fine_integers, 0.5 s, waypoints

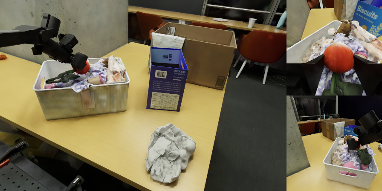R 628 50 209, 72 -22 -65, -28 -96 1, 54. Camera -9 -422 551, 81 22 -55, 30 -95 6
62817,4984,20941,27152,-3809,12425,5387

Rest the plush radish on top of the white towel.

58398,-6818,25465,26996,-3849,12629,1320
